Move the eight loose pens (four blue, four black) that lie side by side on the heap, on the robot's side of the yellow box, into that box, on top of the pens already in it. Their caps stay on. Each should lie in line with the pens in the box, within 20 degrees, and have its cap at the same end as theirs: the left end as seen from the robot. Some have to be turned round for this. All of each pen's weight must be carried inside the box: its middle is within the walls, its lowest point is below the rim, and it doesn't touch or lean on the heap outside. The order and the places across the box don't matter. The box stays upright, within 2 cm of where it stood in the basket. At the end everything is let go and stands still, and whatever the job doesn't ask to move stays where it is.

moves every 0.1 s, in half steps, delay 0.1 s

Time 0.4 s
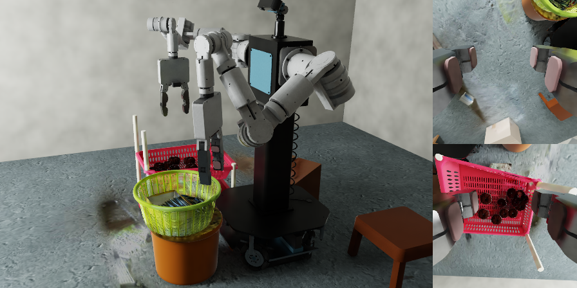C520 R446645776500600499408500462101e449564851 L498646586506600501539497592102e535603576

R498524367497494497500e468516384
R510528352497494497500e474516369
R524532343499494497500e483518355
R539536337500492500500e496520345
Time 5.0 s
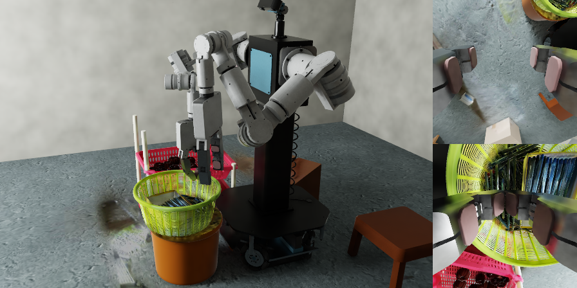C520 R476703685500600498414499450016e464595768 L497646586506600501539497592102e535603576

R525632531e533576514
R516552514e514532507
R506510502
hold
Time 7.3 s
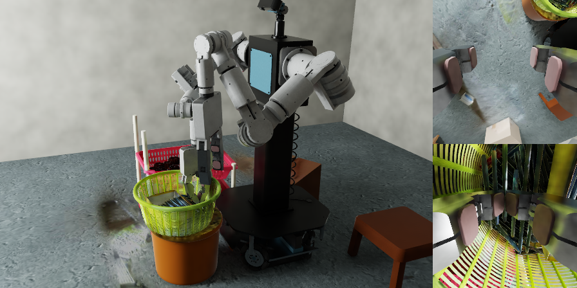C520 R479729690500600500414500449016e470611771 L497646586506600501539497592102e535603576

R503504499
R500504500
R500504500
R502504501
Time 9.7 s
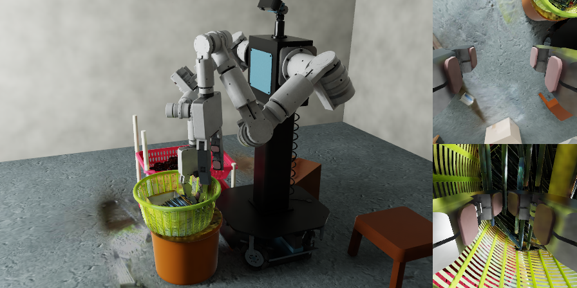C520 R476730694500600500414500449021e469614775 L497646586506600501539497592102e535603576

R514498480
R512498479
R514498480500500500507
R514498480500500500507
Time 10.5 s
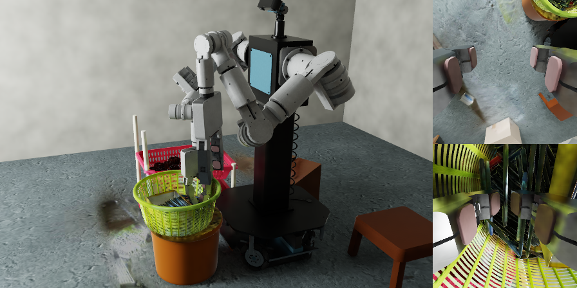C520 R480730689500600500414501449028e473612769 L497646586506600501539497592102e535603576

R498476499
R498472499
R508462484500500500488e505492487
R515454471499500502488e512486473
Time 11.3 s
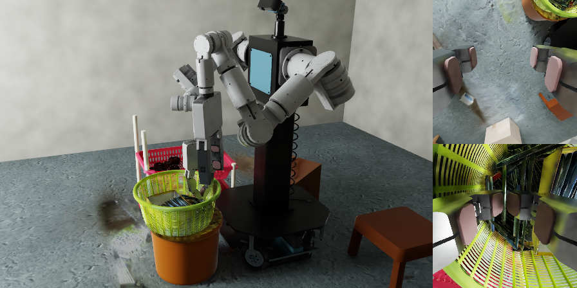C520 R482720684500600500414500448016e473609766 L497646586506600501539497592102e535603576

hold
hold
R500512500e504506501
R500534500e510516502
R501538503e512518502
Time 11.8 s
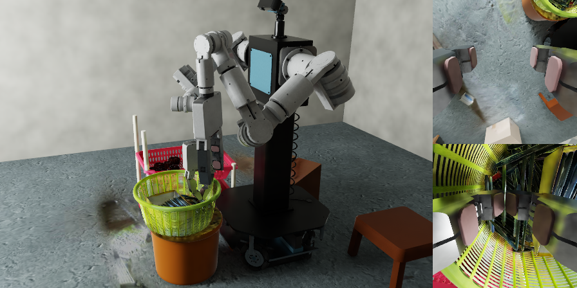C520 R482722684500600500414500449016e474610766 L497646586506600501539497592102e535603576

R501520503e506510502
R502504501
hold
hold
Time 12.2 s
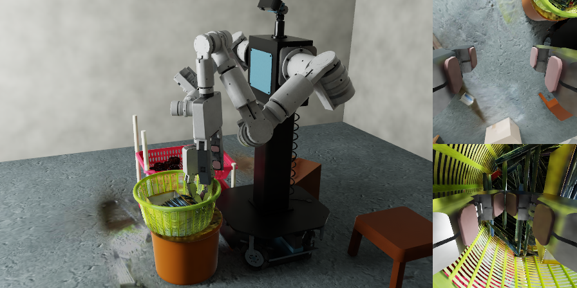C520 R482726685500600500414500449016e475612766 L497646586506600501539497592102e535603576

hold
R500508500500500500508
R500516500500500500508
R502522501
R502526501
R502522501
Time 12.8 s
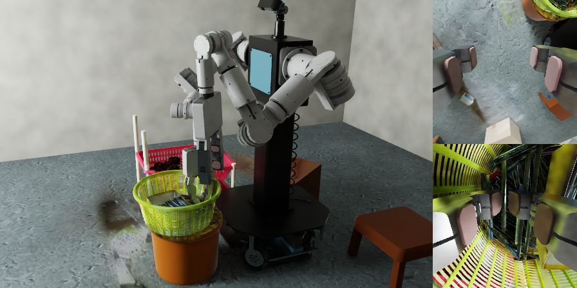C520 R482729684500600500414500449023e476613766 L497646586506600501539497592102e535603576

R502518501
R500514500
R500510500
R500508500500500500490
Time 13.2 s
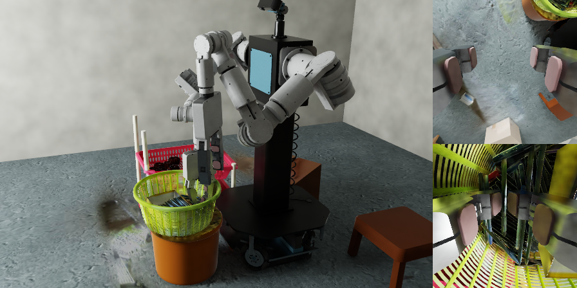C520 R482732684500600500414500449023e477614766 L497646586506600501539497592102e535603576

R502506501500500500490
R499504504
R500498504
R499498502
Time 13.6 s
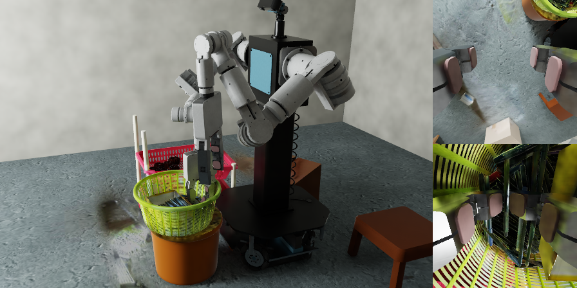C520 R483732684500600500414500448014e477614766 L497646586506600501539497592102e535603576

R500498500
hold
R500498500
R500496500
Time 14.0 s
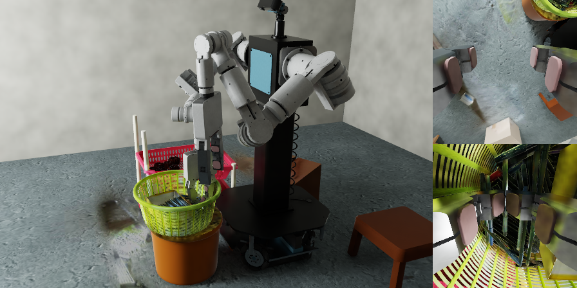C520 R483732685500600500414500449014e477614766 L497646586506600501539497592102e535603576

R500494500
R500488500
R500484500e501504503
R496458499e495496502
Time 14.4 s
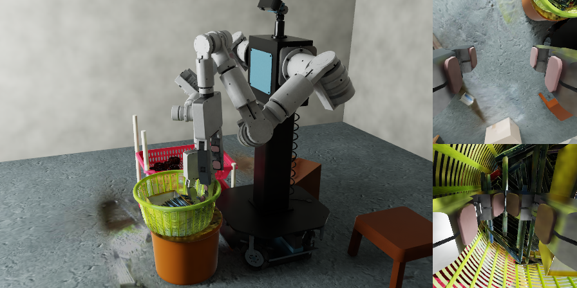C520 R482731685500600500414500449014e476614766 L497646586506600501539497592102e535603576

R497434497
R486428493
R479434492500498500500
R467428490
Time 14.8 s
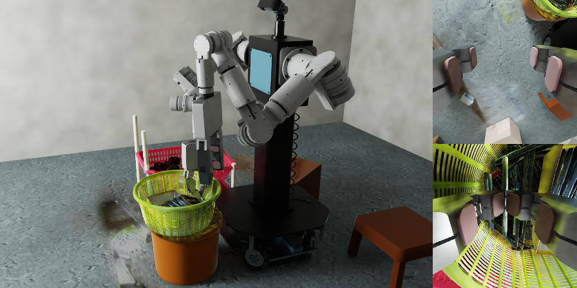C520 R481718685500600500414500448014e474610766 L497646586506600501539497592102e535603576

R460420487
R473450492498544499500
R492484497498588499500
R504500500500600500500
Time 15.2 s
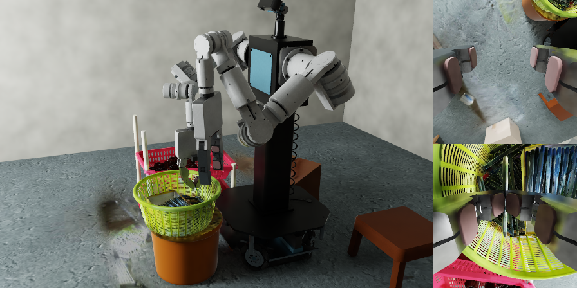C520 R475706683500600500405500470014e472605764 L497646586506600501539497592102e535603576

R503500499500600500500
R504500500500598500500
R503500499500600500500
R503500497498600499500
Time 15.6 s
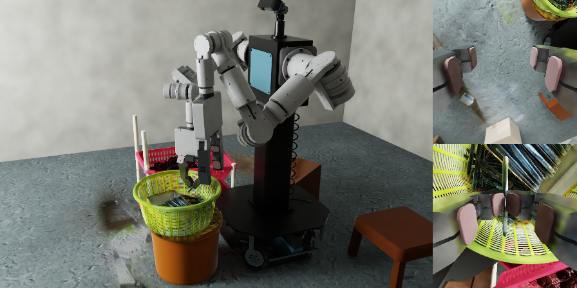C520 R474707684499600500411499546014e474609764 L497646586506600501539497592102e535603576

R503500499498600499500e508512501
R504500500501600498500e509510499
R500500500501600498500
R503498497498600499500
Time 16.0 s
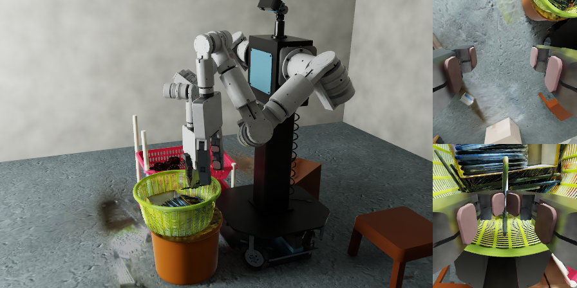C520 R474707683500600500470500595014e477612764 L497646586506600501539497592102e535603576

R503498499500600500500
R504500500500600500500
R505500498500600500500
R505500498498600499500e514510497
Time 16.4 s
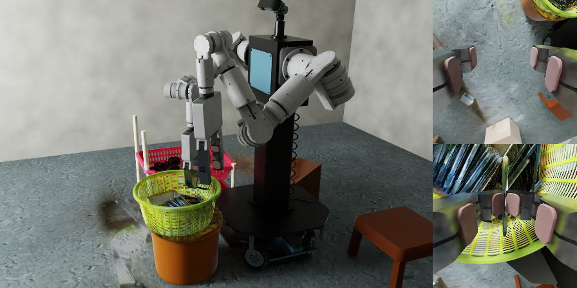C520 R474707684499600500547500589014e482617763 L497646586506600501539497592102e535603576

R505498498498600499500e511508498
R500498500500554500500
R503500499501510498500
hold
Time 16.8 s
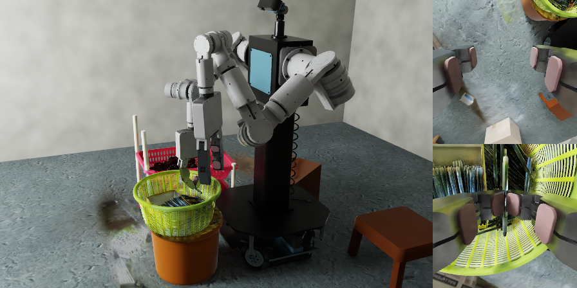C520 R475707683500600500585500552014e484619762 L497646586506600501539497592102e535603576

hold
hold
hold
R490504488497498501500e496496499
R457520461495498507500e488480493
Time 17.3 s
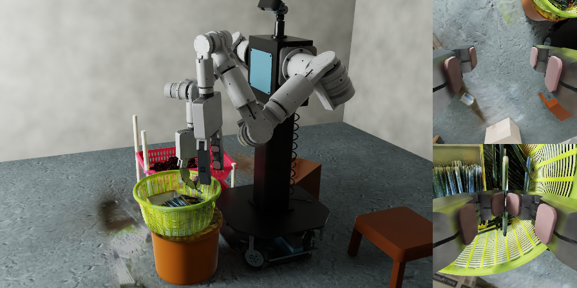C520 R474707683500600500585500552014e484617761 L497646586506600501539497592102e535603576

R419536436491498514500e480460486
R388538429489498519500e473450486
R372534438489502519500e474446484
R379524453491502518500e480450486
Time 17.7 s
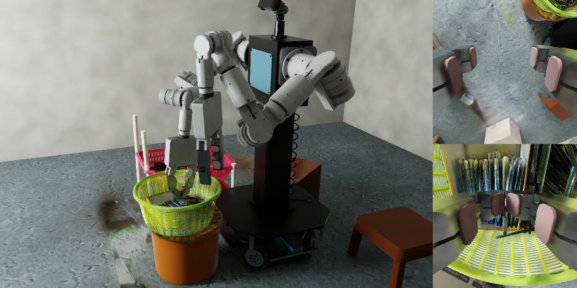C520 R456714669490599492584513552014e480610759 L497646586506600501539497592102e535603576

R417512476495502513500e489466490
R467502492e495486496
R494500500
hold
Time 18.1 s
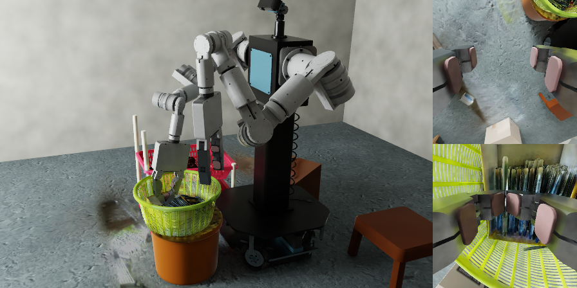C520 R442716664482598489583521551014e478604757 L497646586506600501539497592102e535603576

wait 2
R500512500
R500524500
R499522502
R500512500500500500512
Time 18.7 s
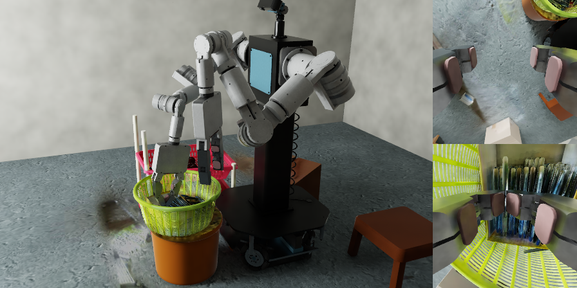C520 R442719664482598489583521551014e478605757 L497646586506600501539497592102e535603576

R500506500500500500512
R500500500
hold
R502488501
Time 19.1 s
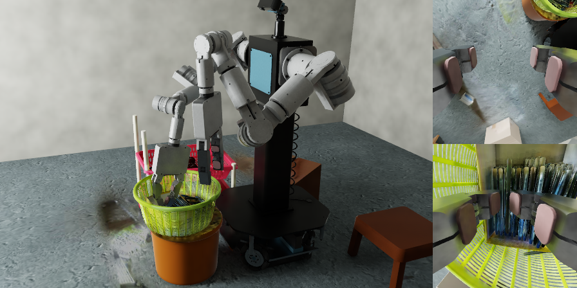C520 R442720664482598489583521551024e479605757 L497646586506600501539497592102e535603576

R502478501
R507468505501500498491
R514462514502500494491
R524458526505500493500
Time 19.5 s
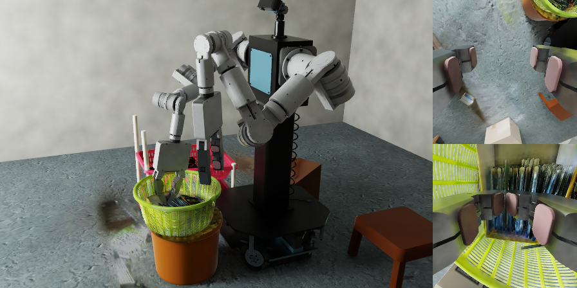C520 R444715665484598489583519552016e477604758 L497646586506600501539497592102e535603576

R535456538505500493500
R544454548505500491500
R547452556506500489500
R550448555506500489500
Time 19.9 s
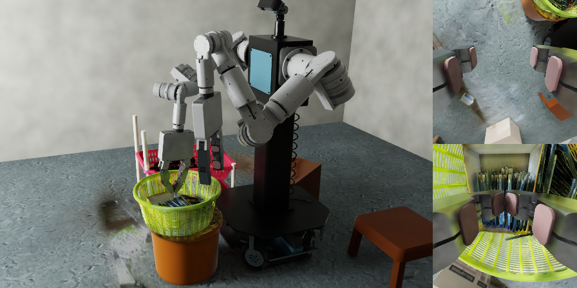C520 R453705674490599493584512552016e473605762 L497646586506600501539497592102e535603576

R552448556508500490500
R552450556508500490500
R552450556506500489500e475490523
R527470531502500494500e481490516
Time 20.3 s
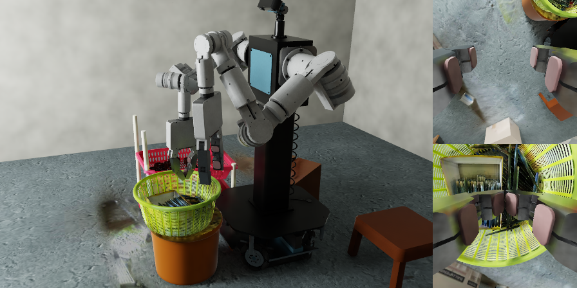C520 R465695686499600499585502553016e470605766 L497646586506600501539497592102e535603576

R498492510
hold
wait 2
R500518500e505516504
R499566502496502505500e522556517
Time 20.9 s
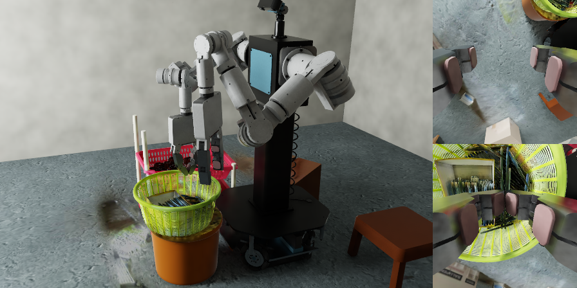C520 R467693689500600499585500553016e469606769 L497646586506600501539497592102e535603576

R506616507495502509500e544604536
R517644517494502511500e568626547
R528640521492504510500e580626555
R531614524493504508500e579602553
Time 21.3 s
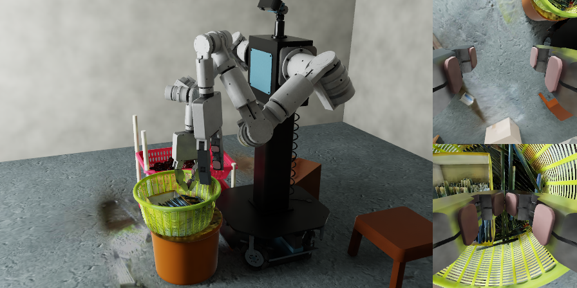C520 R467716690492600495586510551016e478624775 L497646586506600501539497592102e535603576

R525570520496502505500e555564535
R514528509e523524513
R504506501
hold
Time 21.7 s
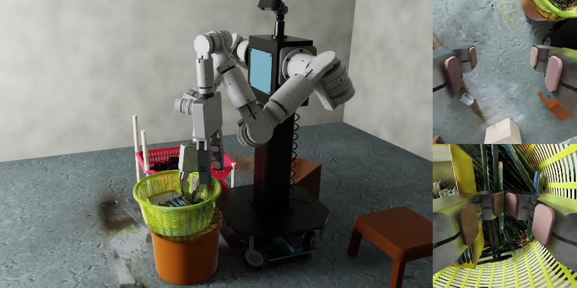C520 R471729693489599493586514549016e488637781 L497646586506600501539497592102e535603576

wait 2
R500506500e501500498
R500518500503498499500e501498498
R502520501503496497500e499498497
R502510501e498500499
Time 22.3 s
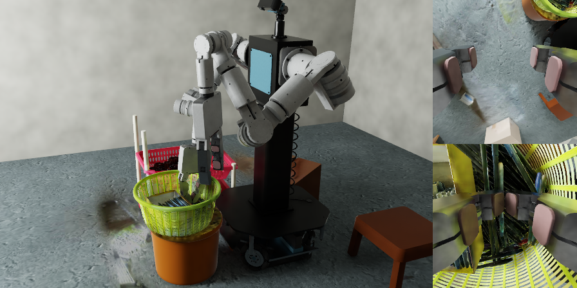C520 R470731693489599494586513550016e488636781 L497646586506600501539497592102e535603576

hold
hold
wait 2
R504500495
R505500491
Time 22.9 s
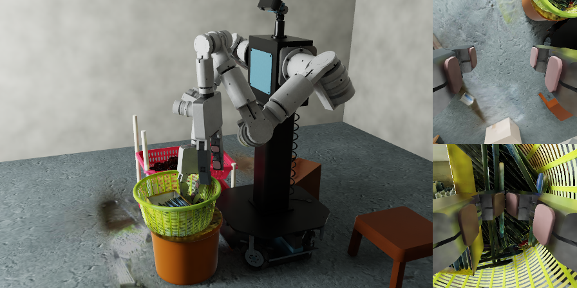C520 R470731693489599494586512550016e487636781 L497646586506600501539497592102e535603576

R515500488501500498500
R523500485502500494500
R526498482503500492500
R517498489
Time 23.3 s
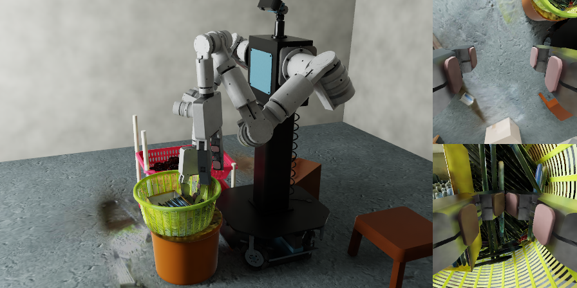C520 R473731691492600495586510550016e488635777 L497646586506600501539497592102e535603576

R517500489503500497500
R522500487504500495500e495480475
R526498482503500492500e493476474
R512498490
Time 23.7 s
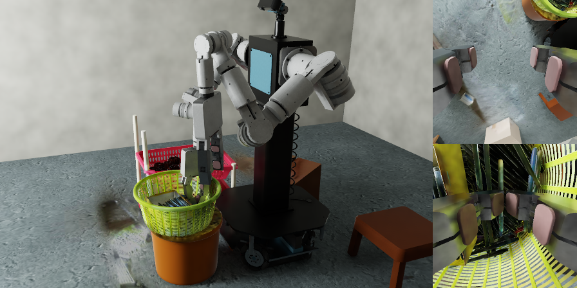C520 R477731688495600497586506550016e489632773 L497646586506600501539497592102e535603576

R514498490503498497500
R522500487504498495500
R526498482502500494500
R517498489
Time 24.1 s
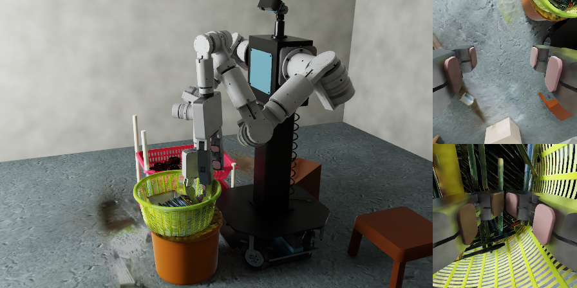C520 R480731686499600499586502551016e489629768 L497646586506600501539497592102e535603576

R506492496e489486494
R500484500e484484498
R487448500
R480414497
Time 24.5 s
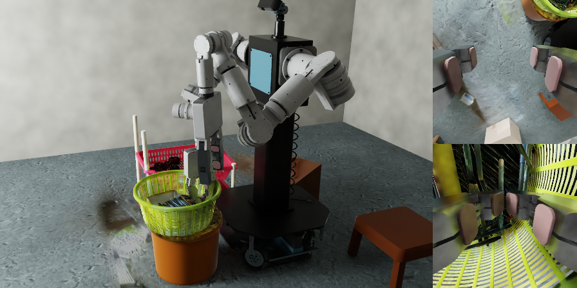C520 R483728685500600500586500551016e488626767 L497646586506600501539497592102e535603576

R483442494
R493484495
hold
hold
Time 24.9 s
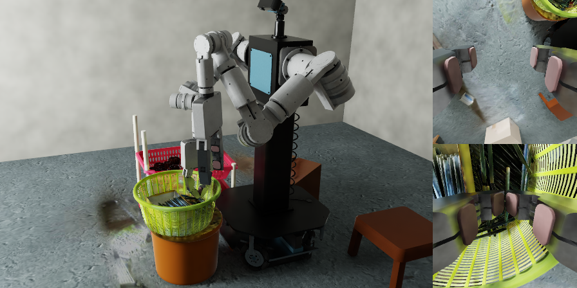C520 R480719684500600499586501551016e485623766 L497646586506600501539497592102e535603576

R502514501e503502499
R500540500e508508501
R502544501e510510502
R503522503e507504498
R502506501
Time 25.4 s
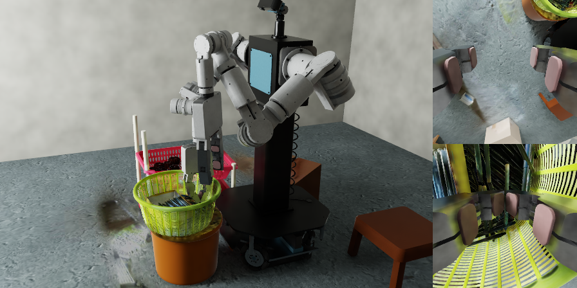C520 R480725684500600499586501551016e486625766 L497646586506600501539497592102e535603576

hold
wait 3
R504508501500500500510
R508516501500500500510
R506520500
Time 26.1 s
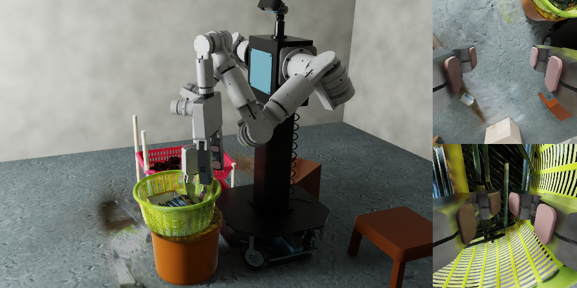C520 R481726684500600499586501551025e487625766 L497646586506600501539497592102e535603576

R502522501
R500522500
R500518500e494494498
R502514501e492492499
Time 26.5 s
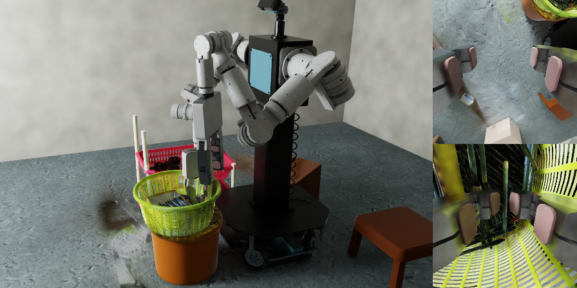C520 R481731684500600499586500551026e488626767 L497646586506600501539497592102e535603576

R497510501
R499508502502500501489
R499508502500500500488
R500500500500500500500
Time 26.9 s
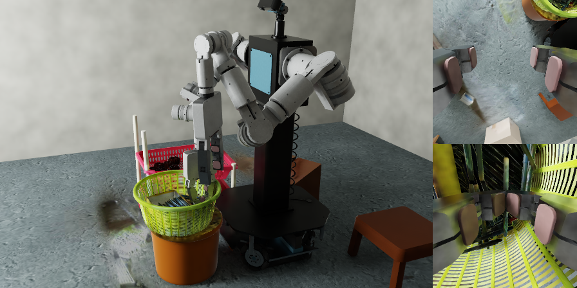C520 R482731683500600499586501552014e487625767 L497646586506600501539497592102e535603576

R500500500
R495502496
hold
hold
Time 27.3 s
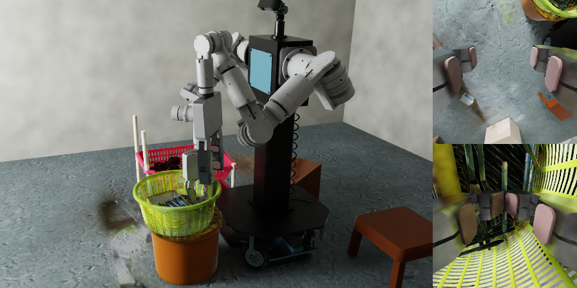C520 R482732684500600499586500552014e487625767 L497646586506600501539497592102e535603576

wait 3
R500498500
R500496500
R500492500
R500486500
R494460504
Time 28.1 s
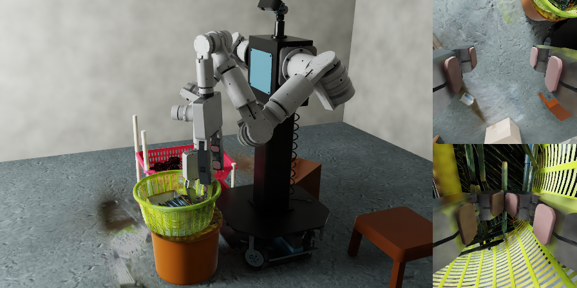C520 R482731684500600499586500552014e486625767 L497646586506600501539497592102e535603576

R490436509
R482430504e465470502
R477434498e465462496
R466426494
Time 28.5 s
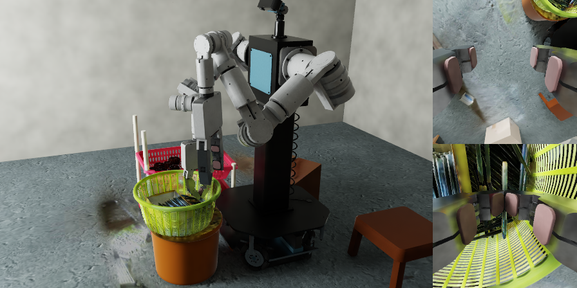C520 R480719685501600499585500552014e482621767 L497646586506600501539497592102e535603576

R464418489
R477452492
R492486497
hold
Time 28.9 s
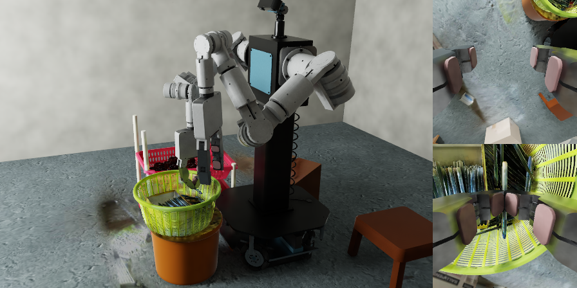C520 R474707683500600499586501551014e478614764 L497646586506600501539497592102e535603576

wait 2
R489506490499498502500e500494494
R456518462495498507500e499480485
R419530438492500510500e498466476
R391536432491502514500e498456471
